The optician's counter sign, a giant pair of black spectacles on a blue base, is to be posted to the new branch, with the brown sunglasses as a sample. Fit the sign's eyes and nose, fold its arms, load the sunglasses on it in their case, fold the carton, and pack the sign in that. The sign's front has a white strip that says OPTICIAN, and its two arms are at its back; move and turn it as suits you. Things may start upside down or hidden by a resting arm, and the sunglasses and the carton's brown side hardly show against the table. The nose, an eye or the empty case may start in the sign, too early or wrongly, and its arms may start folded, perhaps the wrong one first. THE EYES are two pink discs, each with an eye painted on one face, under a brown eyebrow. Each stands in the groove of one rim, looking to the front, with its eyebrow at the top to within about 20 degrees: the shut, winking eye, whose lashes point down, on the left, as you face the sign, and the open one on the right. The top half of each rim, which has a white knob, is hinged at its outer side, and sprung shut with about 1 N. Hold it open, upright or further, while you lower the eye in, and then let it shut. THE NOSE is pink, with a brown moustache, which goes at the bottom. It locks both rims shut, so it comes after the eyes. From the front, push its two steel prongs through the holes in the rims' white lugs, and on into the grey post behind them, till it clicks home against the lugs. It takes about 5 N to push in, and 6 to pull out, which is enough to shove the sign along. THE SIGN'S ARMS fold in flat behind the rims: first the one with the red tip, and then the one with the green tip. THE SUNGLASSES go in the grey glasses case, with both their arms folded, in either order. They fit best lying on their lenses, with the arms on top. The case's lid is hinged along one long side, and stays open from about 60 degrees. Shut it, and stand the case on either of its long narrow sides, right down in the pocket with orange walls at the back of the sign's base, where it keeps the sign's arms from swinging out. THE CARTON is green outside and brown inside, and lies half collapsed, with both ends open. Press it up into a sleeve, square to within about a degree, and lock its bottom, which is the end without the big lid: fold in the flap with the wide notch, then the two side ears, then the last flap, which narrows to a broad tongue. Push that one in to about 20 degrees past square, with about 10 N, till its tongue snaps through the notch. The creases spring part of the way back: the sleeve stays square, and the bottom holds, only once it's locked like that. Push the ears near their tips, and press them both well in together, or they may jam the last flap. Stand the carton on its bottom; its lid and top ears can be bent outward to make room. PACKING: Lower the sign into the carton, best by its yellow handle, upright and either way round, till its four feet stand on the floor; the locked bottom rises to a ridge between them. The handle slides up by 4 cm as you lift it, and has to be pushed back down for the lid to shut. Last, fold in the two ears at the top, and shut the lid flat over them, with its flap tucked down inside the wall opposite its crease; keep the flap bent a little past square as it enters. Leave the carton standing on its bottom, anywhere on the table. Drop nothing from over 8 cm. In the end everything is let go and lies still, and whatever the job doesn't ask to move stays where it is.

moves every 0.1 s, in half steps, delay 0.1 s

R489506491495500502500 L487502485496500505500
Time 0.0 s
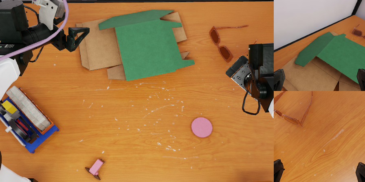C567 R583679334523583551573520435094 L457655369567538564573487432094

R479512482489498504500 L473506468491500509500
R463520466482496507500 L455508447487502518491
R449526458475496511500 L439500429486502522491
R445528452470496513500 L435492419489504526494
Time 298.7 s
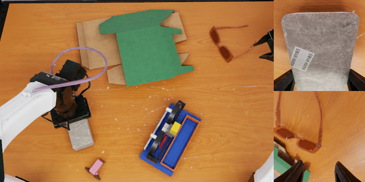C567 R599688363460588525545543422041 L450703309501600499594499533065

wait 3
L498498499502500495500
L498496499504500491500
L498492499506500481500
L500490500510500474500
L501486503512502468500
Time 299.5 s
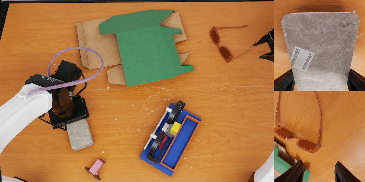C567 R599688363460588525545543422041 L449703309506600501594494534065

L503484503514502464500
L507484505514504463500
L511482505515506461500
L513482506517506462500
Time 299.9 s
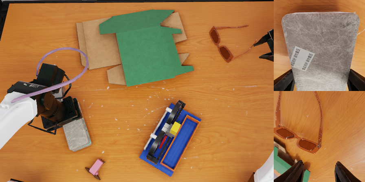C567 R599688363460588525545543422041 L447702309520598506591479536065

L513482506515506461500
L513484506516508459500
L513482506516508459500
L515484505516508463500
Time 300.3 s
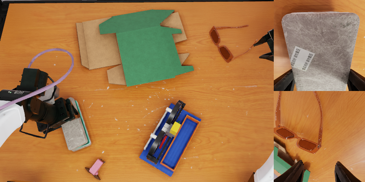C567 R599688363460588525545543422041 L446700308536592512586462534065

L517486505514508469500
L517488505510508478500
L519490506507506484500
L517490505506506487500
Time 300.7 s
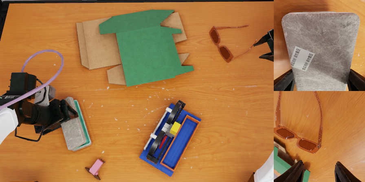C567 R599688363460588525545543422041 L446700308546587516581451531065

L515492505504504491500
L513492506504504491500
L513492506503502493500
L513492506503502493500
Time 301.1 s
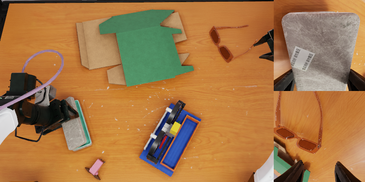C567 R599688363460588525545543422041 L446700308547587516581450530065

L513492506503502493500
L511492505503502493500
L513492506503502493500
L511492505503502493500
L509494504503502493500
L509494504502502495500
L509494504502502495500
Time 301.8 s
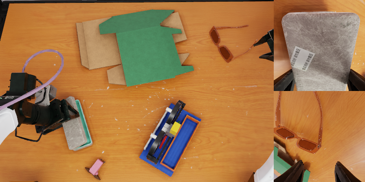C567 R599688363460588525545543422041 L447699309548586516581449530065

L507494503
L507494503
L507494503
L507494503
L507494503
L507494503
L505496504
L503498503
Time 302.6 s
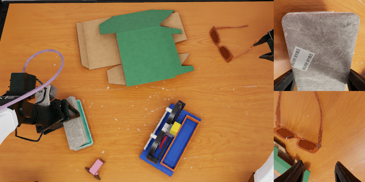C567 R599688363460588525545543422041 L448699309550585516580447529065

L503498503
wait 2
L499498502502500495500
L497496501505500489500
L496496500507500479500
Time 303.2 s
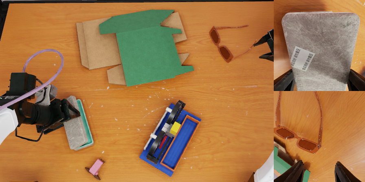C567 R599688363460588525545543422041 L448699309551584517579446529065

L495494498511500470500
L496492498514502464500
L499490497517504462500
L501488498518506460500
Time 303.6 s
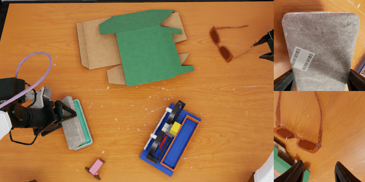C567 R599688363460588525545543422041 L446698309561576522571435528065

L503490497517508457500
L504492495516508454500
L505492493516508454500
L506490492518506455500
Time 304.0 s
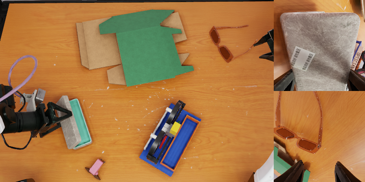C567 R599688363460588525545543422041 L444698309572564527560423524065

L504490491516506454500
L503490488516506454500
L503490488514506454500
L501492487515504456500
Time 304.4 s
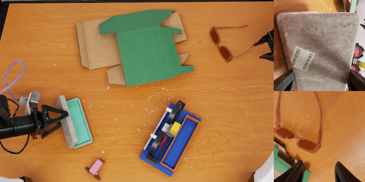C567 R599688363460588525545543422041 L443697309584545531542411516065

L499492488514504458500
L499492488511504465500
L499492488508504473500
L501492487503504484500
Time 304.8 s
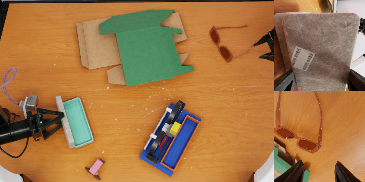C567 R599688363460588525545543422041 L442697309591523534522403508065

L504492486501504492500
L505492489
L503494493
L502496495493502497500
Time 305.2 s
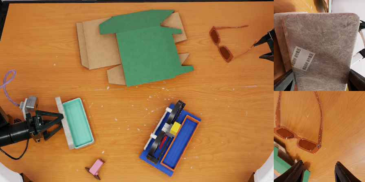C567 R599688363460588525545543422041 L442696308593517534517401504065

L502496496493502497500
L502496496493502497500
L502496496493502497500
L502496496493502497500
L502496496493502497500
L502496496493502497500
L502496496493502497500
